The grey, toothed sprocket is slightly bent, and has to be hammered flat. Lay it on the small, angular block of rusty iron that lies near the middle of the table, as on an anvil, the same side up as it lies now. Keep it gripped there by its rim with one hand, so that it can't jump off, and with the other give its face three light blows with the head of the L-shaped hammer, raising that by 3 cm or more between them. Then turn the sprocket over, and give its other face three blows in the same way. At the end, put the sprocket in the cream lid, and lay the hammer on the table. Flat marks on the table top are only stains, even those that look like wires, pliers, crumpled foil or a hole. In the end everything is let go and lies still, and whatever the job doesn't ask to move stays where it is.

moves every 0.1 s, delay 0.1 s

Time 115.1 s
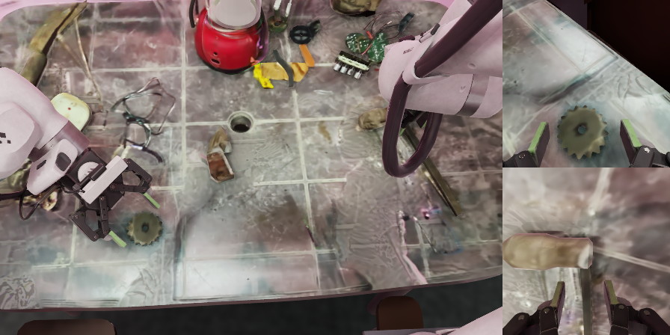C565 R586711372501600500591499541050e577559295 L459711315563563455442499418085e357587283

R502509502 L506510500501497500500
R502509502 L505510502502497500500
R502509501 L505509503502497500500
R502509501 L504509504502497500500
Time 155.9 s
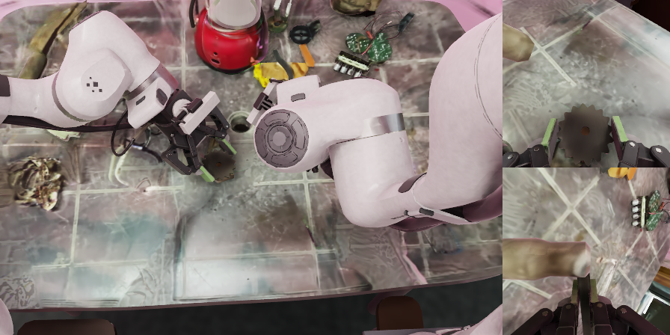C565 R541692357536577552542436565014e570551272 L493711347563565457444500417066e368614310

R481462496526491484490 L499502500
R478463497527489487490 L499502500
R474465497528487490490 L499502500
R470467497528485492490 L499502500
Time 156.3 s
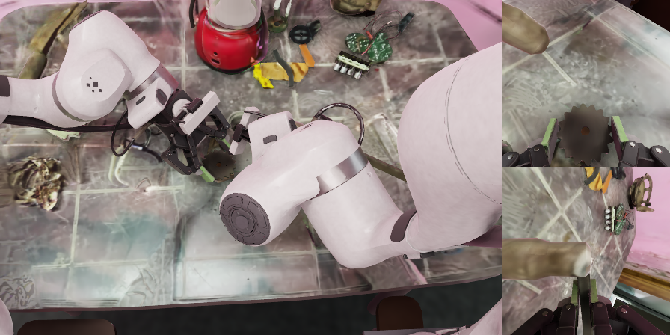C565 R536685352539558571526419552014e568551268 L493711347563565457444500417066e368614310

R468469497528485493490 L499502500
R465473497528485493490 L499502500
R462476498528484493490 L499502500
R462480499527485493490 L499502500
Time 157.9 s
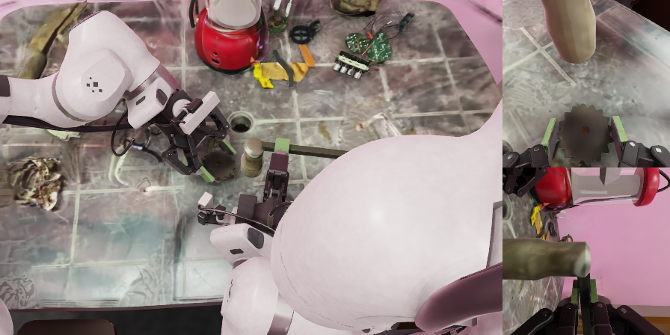C565 R517675343514506599498400506014e545558267 L493711347563565457444500417066e368614310

R485490506507497501490 L499502500
R486489506506497502490 L499502500
R486489505506497502490 L499502500
R486489505506498502490 L499502500
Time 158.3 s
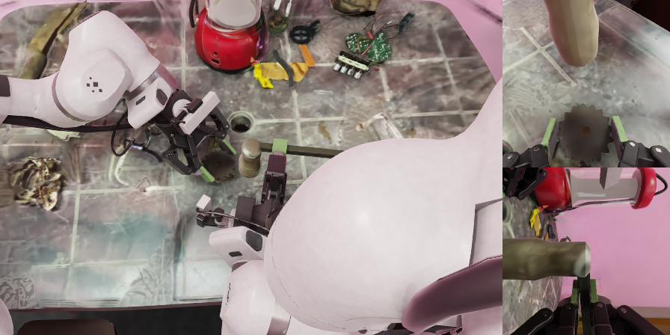C565 R517675343514504599498400505014e544559267 L493711347563565457444500417066e368614310

R488492504505498501490 L499502500
R492496503503499501490 L499502500
R496499501 L499502500
L499502500
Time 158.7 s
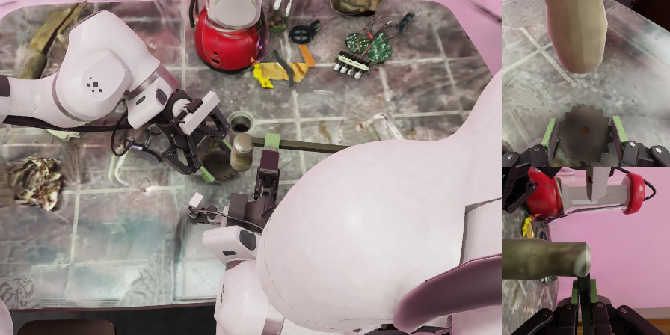C565 R513673344512500599500400500014e543560267 L493711347563565457444500417066e368614310

L499502500
L499502500
L499502500
L499502500
R489500509 L499502500
R477501518 L499502500
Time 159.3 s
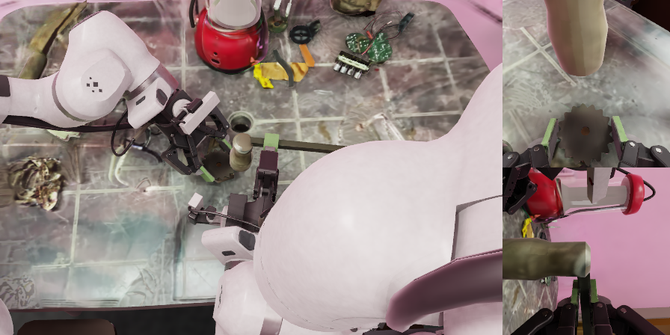C565 R513673344512500599500400500014e542560268 L493711347563565457444500417066e368614310

R477501518 L499502500
R480517519 L499502500
R485533518499502497490 L499502500
R490535515498501497490 L499502500
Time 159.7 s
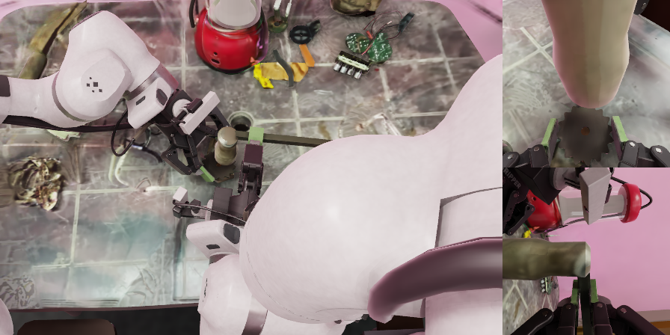C565 R506674347511499599502400499014e538563269 L493711347563565457444500417066e368614310

R494544513499501497490 L499502500
R497548511 L499502500
R499551510 L499502500
R500540509 L499502500
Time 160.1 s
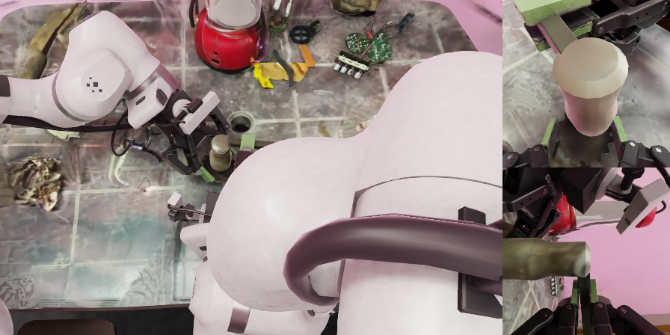C565 R504684349510500599500400500014e530569273 L493711347563565457444500417066e368614310

R501526508 L499502500
R502499505497501500490 L499502500
R504475502495501500490 L499502500
R507459500494501500490 L499502500
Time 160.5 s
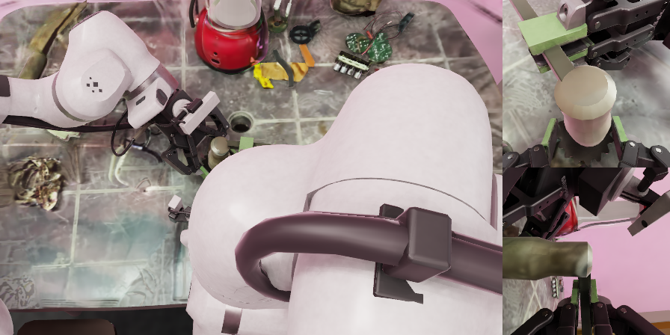C565 R503686350511495599500400495014e526573274 L493711347563565457444500417066e368614310

R510445498495501499490 L499502500
R512453498495501499490 L499502500
R514468497495501499490 L499502500
R512499498494501498490 L499502500
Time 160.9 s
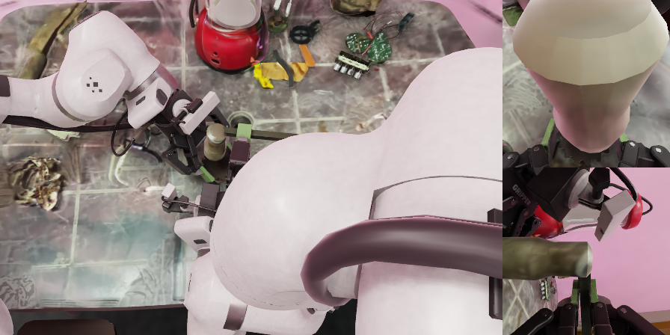C565 R502674350511495599502400495014e534566271 L493711347563565457444500417066e368614310

R508526500494501498490 L499502500
R505537502495501497490 L499502500
R503547503496501498490 L499502500
R500554505497501499490 L499502500
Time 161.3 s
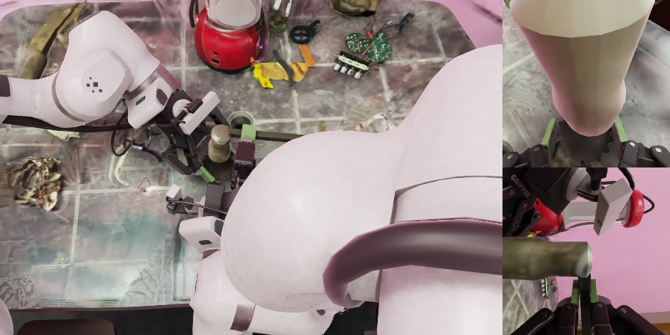C565 R504678349510498599500400498014e533567272 L493711347563565457444500417066e368614310

R498557506 L499502500
R498544507 L499502500
R499529507 L499502500
R501498504497502500490 L499502500
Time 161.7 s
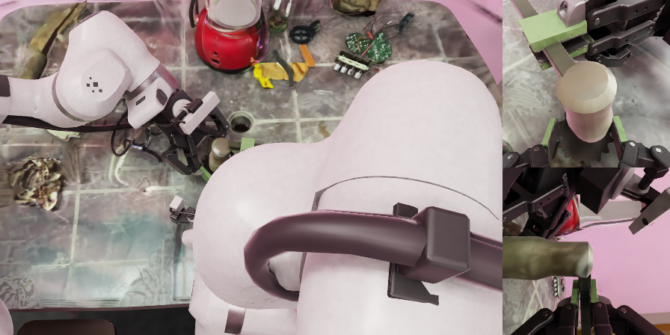C565 R503687350510495599500400495014e526573274 L493711347563565457444500417066e368614310

R504474501495502500490 L499502500
R507459499494501500490 L499502500
R511445497494501499490 L499502500
R513454496494501499490 L499502500
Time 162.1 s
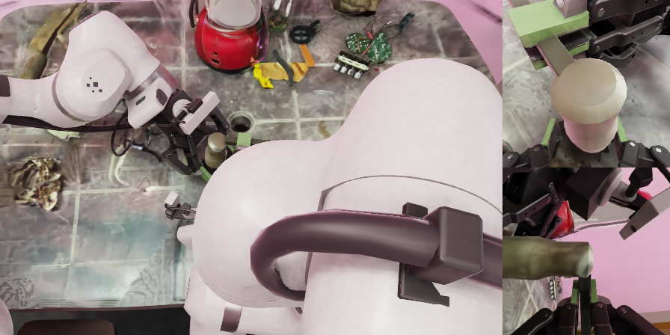C565 R502680350511496599501400495014e530570273 L493711347563565457444500417066e368614310

R514468496495501499490 L499502500
R512499498495501498490 L499502500
R508525500495501498490 L499502500
R505537501495502497490 L499502500
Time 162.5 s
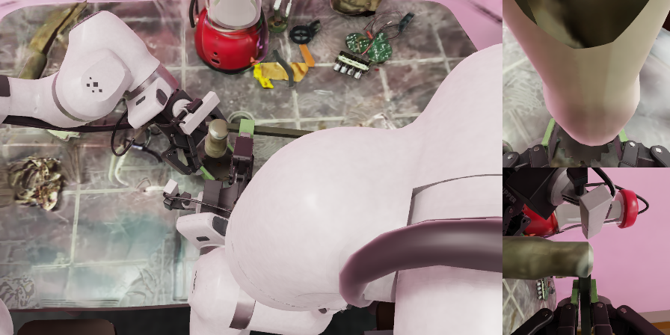C565 R503672350510496599502400496014e537564271 L493711347563565457444500417066e368614310

R502548503496502498490 L499502500
R500554504496502499490 L499502500
R498558506497502500490 L499502500
R499544506 L499502500
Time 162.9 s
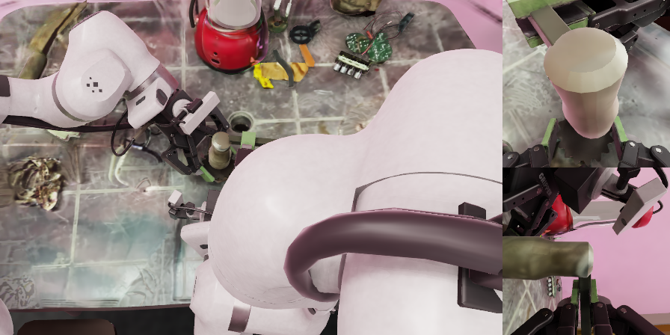C565 R504683349510499599499400499014e531569273 L493711347563565457444500417066e368614310

R500529506 L499502500
R502498503497501500490 L499502500
R504475500495501500490 L499502500
R507460499495501500490 L499502500
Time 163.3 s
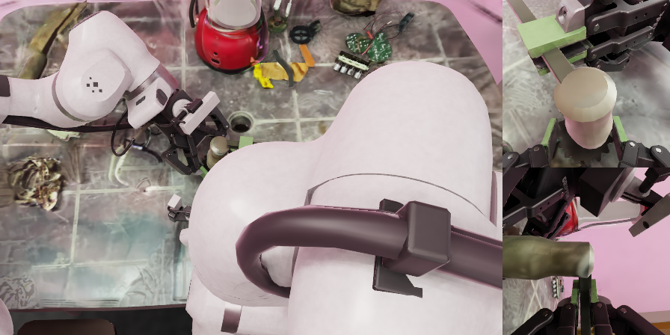C565 R503687350511496599500400496014e526573275 L493711347563565457444500417066e368614310

R510447497495501499490 L499502500
R512456497495501499490 L499502500
R513471497494501499490 L499502500
R513486497494501498490 L499502500
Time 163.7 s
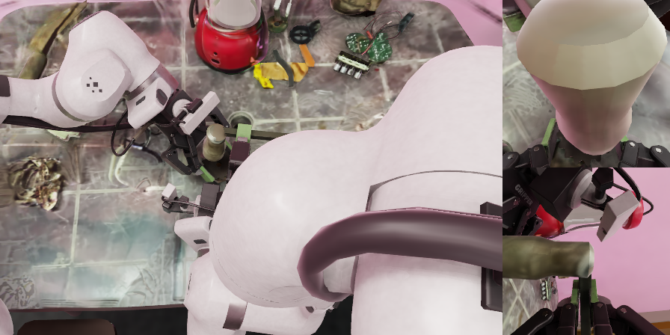C565 R502674350511496599502400495014e534566272 L493711347563565457444500417066e368614310

R512497497494501498490 L499502500
R510501498495501498490 L499502500
R508502499495501498490 L499502500
R506499500496501498490 L499502500
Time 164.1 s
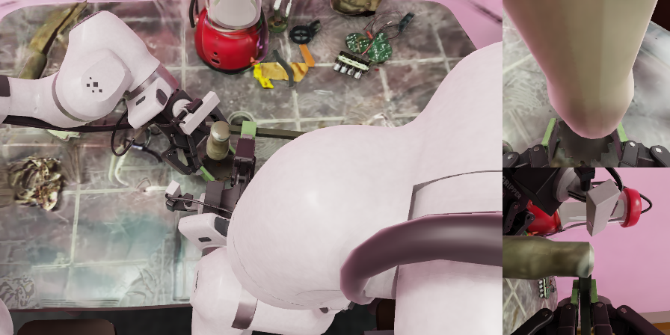C565 R504673350511498599501400498014e538563271 L493711347563565457444500417066e368614310

R503497500 L499502500
R501496500 L499502500
R500497499 L499502500
L499502500
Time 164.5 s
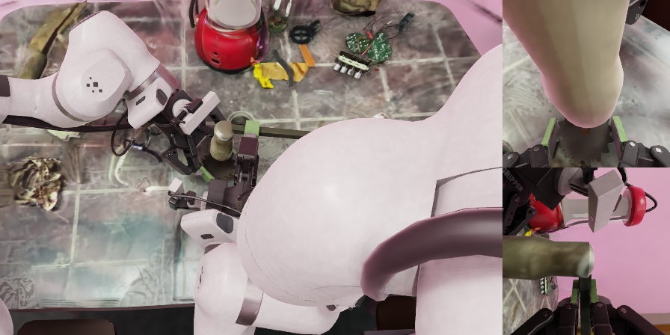C565 R505673350511500599500400501014e540562271 L493711347563565457444500417066e368614310

L499502500
R500502500 L499502500
R500502500 L499502500
R500502500 L499502500
R515503500496504501490 L499502500
R530505500492506502490 L499502500
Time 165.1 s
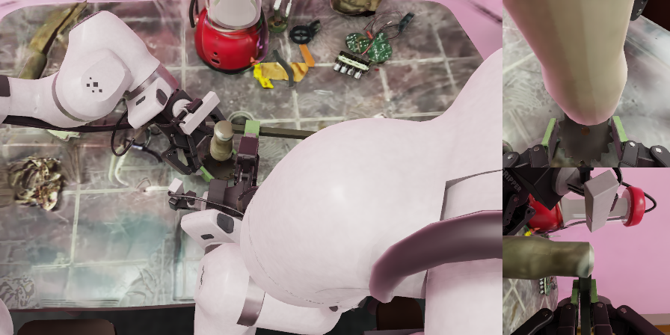C565 R506673350511501599499400501014e541561270 L493711347563565457444500417066e368614310

R543504500489508503490 L499502500
R545501503485510505490 L499502500
R544499505482512507490 L499502500
R537498508481512508490 L489491504
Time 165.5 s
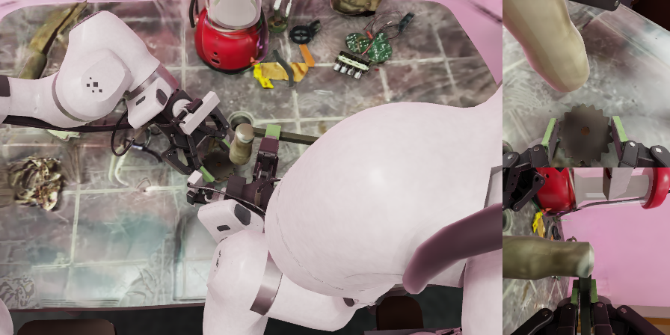C565 R517677350521516596503401515014e549557270 L493711347563565457444500417066e368613310

R533497509482511508490 L479481508
R527497509485510507490 L473474510
R527500509485510507490 L464467512499499500490
R526504509484510507490 L460463511498498499490
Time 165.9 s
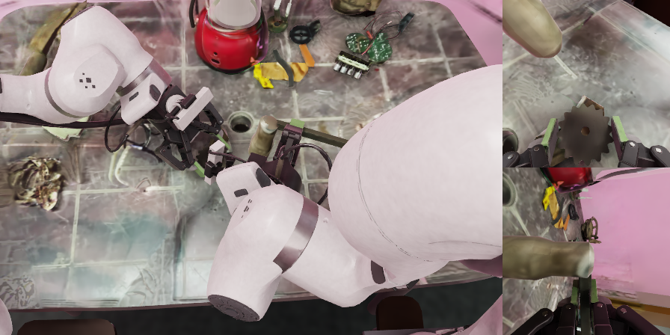C565 R525678353529532590511405530014e559553268 L489709349563566459445501417066e366612308

R523505508486509506490 L464466507497498499490
R523507510485509506490 L462471506497494500490
R523509511485510507490 L461477507497490501490
R519509511486509506490 L465480505497490501490e477488471
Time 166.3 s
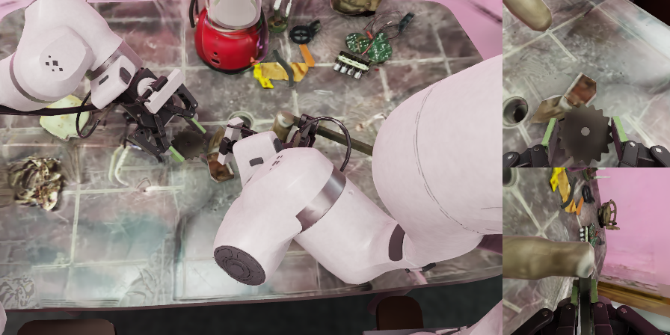C565 R532680355536548580520412543014e566551268 L477704354564568463449502414066e360608301

R517509513486508508490 L463483507497487501490e477488469
R513510514486507509490 L462485510497485502490
R511509514487506510490 L465487510497485502490
R511510515487507511490 L463488512498484502490
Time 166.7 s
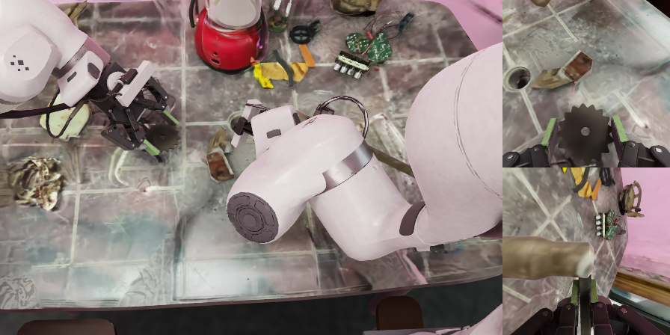C565 R539685357538564567531423555014e570551268 L463703358566570472460500408066e354604292

R510511516486507512490 L462488513498484503490
R509511516487506511490 L465489512498484503490
R509512517487506511490 L463489513498484503490
R510515517487506511490 L462490513498483503490
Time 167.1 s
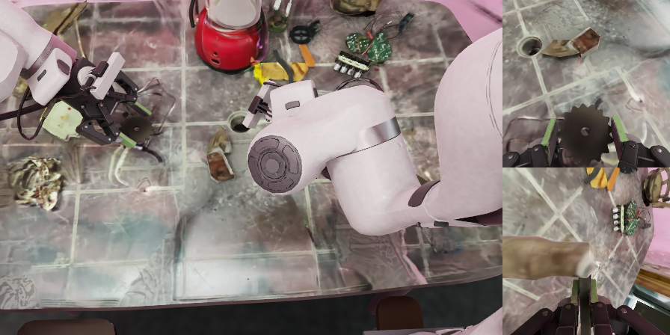C565 R541688359535575556542434563014e573551270 L452703362567572481472500404066e351602286

R509516517487506511490 L464491512498484503490
R509520519487506511490 L462492513498484503490e490491473
R509523520486507511490 L461493513498483503490e490492474
R508523520487506510490 L464493513499484502490
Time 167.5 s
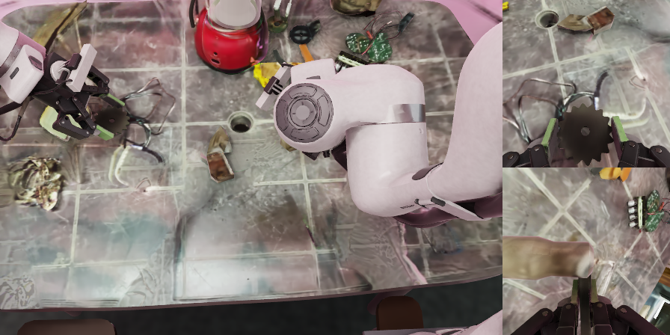C565 R544692361528586543552449568014e574551272 L440703366566574491486500401066e349598279

R508526521486506511490 L462495514499483503490
R509527522486507512490 L461497514499482503490
R508525521488506510490 L467498512499484503490
R510526522487506511490 L469503510499488502490
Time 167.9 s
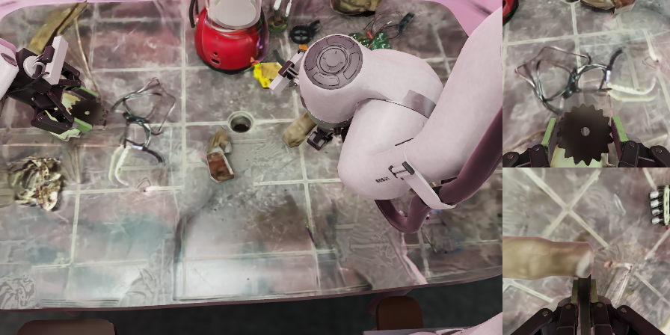C565 R546697364520594527562466571014e572553278 L428703371564577502501501400066e347597274

R508527521486507512490 L472508509498491501490
R505523518489505510490 L480506507498494500490
R504526517491505508490 L486507508498496500490
R503528515493504506490 L491505508498497499490
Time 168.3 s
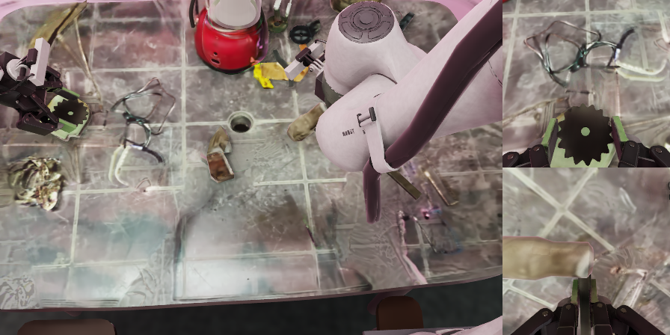C565 R549702367511599512569484571014e570555284 L419707372562578506509501400066e347596272

R501529512494504506490 L494505508
R501526512495504505490 L497504508
R501524511496504504490 L499503509
R501521511497504503490 L500502509500499497490
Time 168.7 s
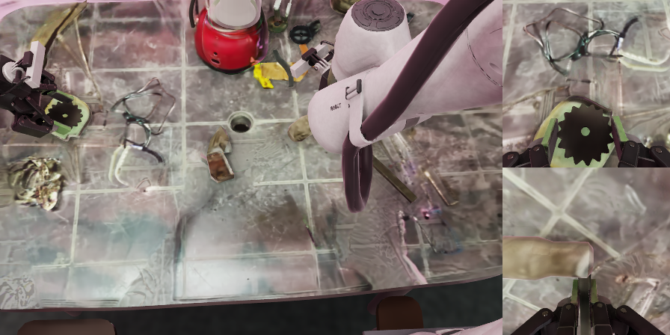C565 R550708368505600505572493569014e569558290 L416709372561579506510500401066e347597272

R500519510497504503490 L500502509500499497490
R500518509498503503490 L501502509500499496490
R499518508497503503490 L501503509500499496490
R500518507497503503490 L501503509500499496490
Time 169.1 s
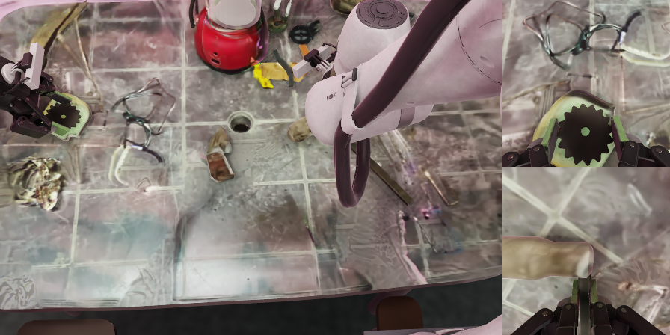C565 R549712368502600502573497568014e568560294 L414711373560580506510500401066e347597273

R500516507498503503490 L502501509500500496490
R501513507499503502490 L504499508500500496490
R501511507 L505498508500500496490
R500509507 L505497507500499496490
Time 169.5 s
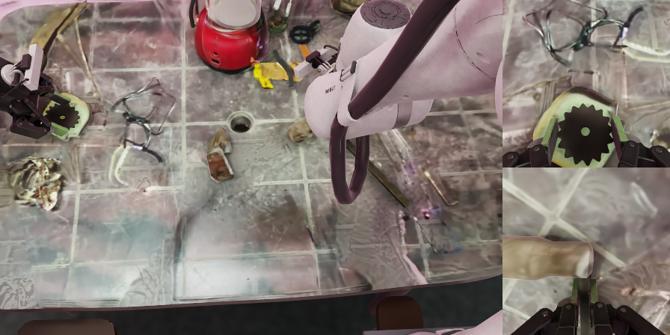C565 R550713368500600500574500567014e569561296 L414712373560580506510500401066e346598273

R499508507 L505497506500499496490
R499508507 L504497506500499496490
R500508506 L504497506500499496490
R501507504 L504497504500500497490
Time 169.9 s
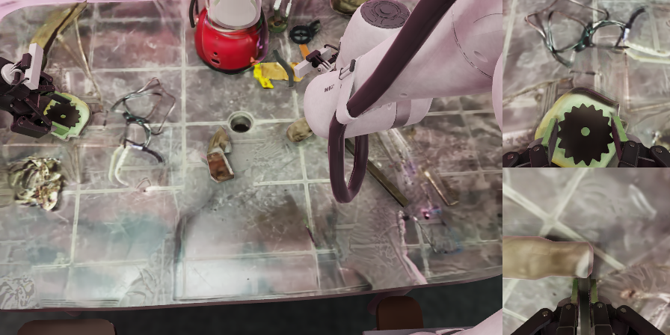C565 R549714369500600500575500566014e568561297 L414712374561579507511500401066e346599273

R501505503 L503497502
R501503501 L502497500
R501503499 L500497498
R500503498 L499498497
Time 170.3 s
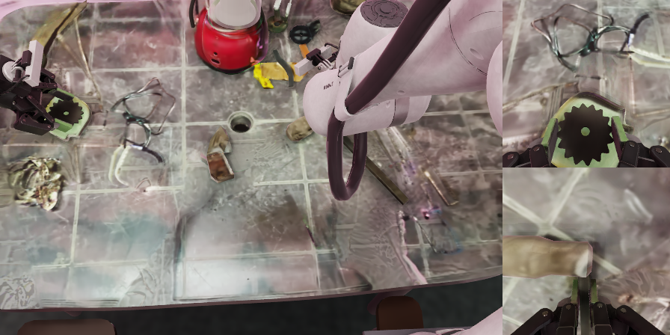C565 R549715370500600501575500566014e568562298 L415712376563577508511501401066e345602273

R500503498 L498499497
R500503498 L498499497
R500503498 L498500497
R500503498 L498500498
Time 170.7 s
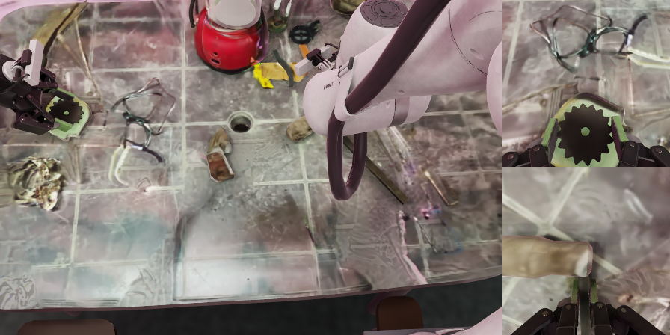C565 R549715370500600501575500566014e568562298 L415711375563577507511500401066e345602273

R500503498 L498500498
R500503498
R500503498
R500503498
R500503498
R500503498499500500540 L500500499499500501514
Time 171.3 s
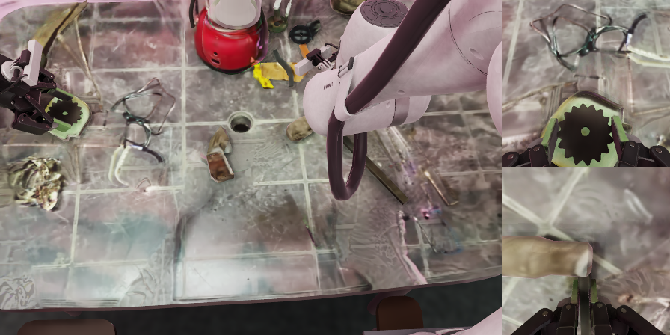C565 R549715370500600501575500566014e568562298 L415711375563577507511500401066e345602273

R500503498499500500540 L500500499499500501512
R500503498499500500540 L500500499500500501512
R501502499500500500531 L500500499500500500505
R502479500500500499521 L493478498
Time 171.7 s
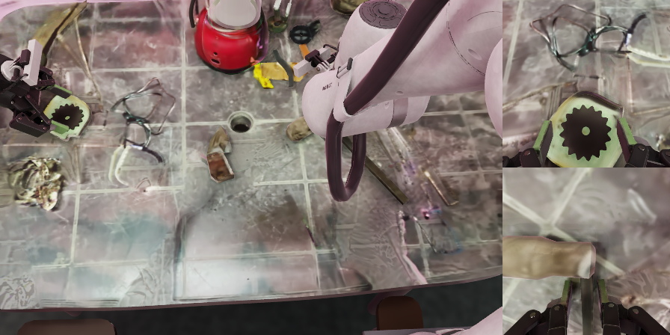C565 R549715370500600500575500566043e568562298 L415711375563578507510500401078e345601272

R503455500500500499512 L486456498
R502432500 L478436497
R503414497 L473426496
R504427494 L480447494
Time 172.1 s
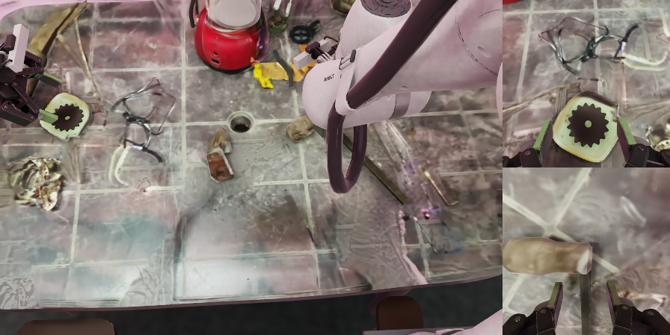C565 R548709372499600500575500566055e569560294 L411699376563577507509501400078e345597268

R506448491 L489471495
R507472489 L499491496
R508488487 L505499498498499498500
R506494490 L506499500498498497500
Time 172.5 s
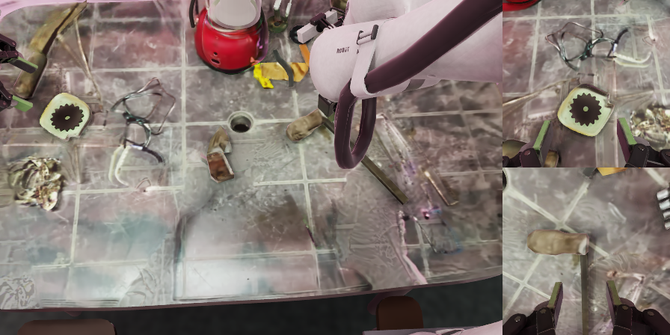C565 R548694372499600501575500566055e573554284 L406689374561579507509501400078e347591261

R503495494 L504499502499498497500
R500495498 L503499503
R498495500 L501500503
R498497501 L501500503
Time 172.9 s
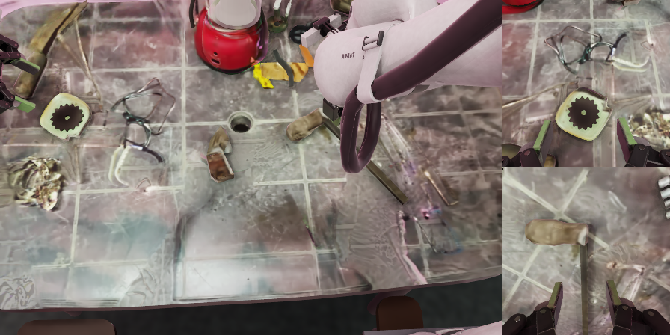C565 R550693370501600500575500566055e573554282 L407689373563578506510500401078e347591261

R499499501 L500501503
L500501503
L500501503
L499500503
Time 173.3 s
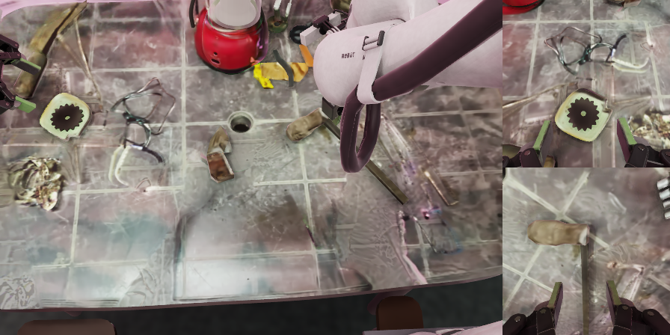C565 R550693370500600500575499566055e574553281 L408689373563577506510499401078e347591262

L499500503
L499500503
L500500503
L500500502
hold
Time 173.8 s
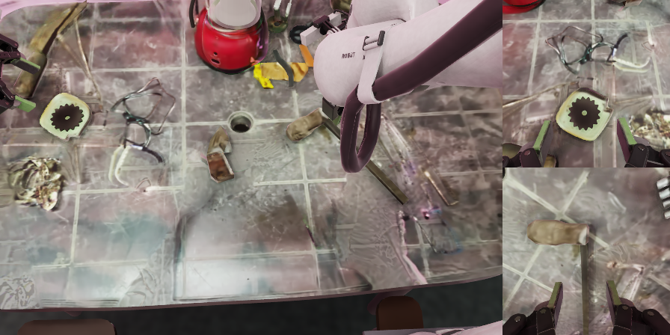C565 R550693370500600500575499566055e574553281 L407689374563578507511500401078e347591262

hold
hold
hold
hold
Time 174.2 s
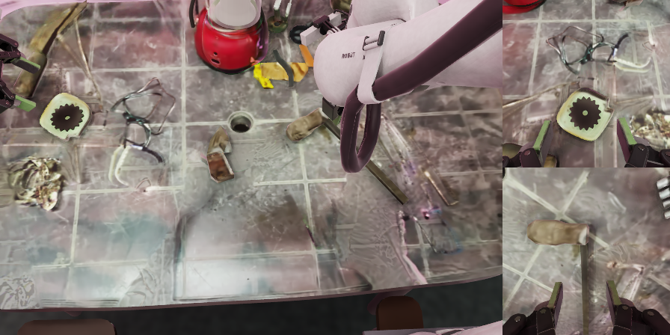C565 R550693370500600500575499566055e574553281 L407689374563578507511500401078e347591262

hold
hold
hold
hold
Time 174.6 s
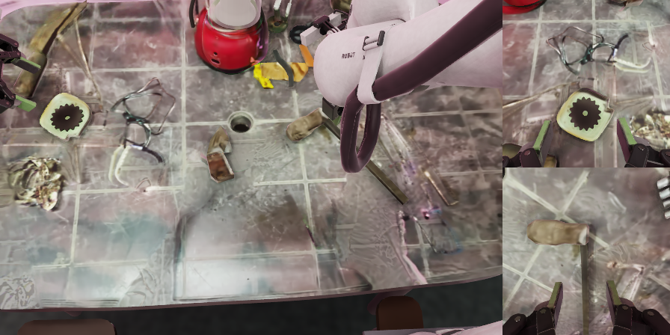C565 R550693370500600500575499566055e574553281 L407689374563577507511500401078e347591262

hold
hold
hold
hold
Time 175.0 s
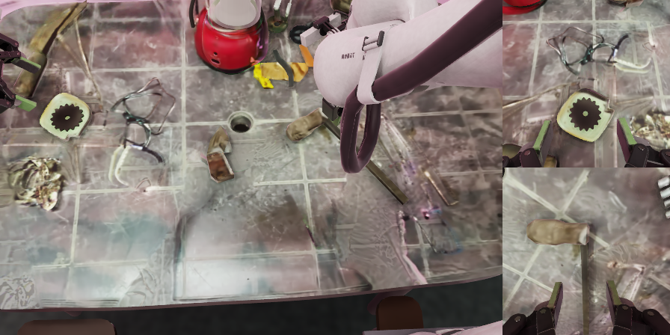C565 R550693370501600500575500566055e574554282 L407689374563577507511500401078e346591262

R499499502
done
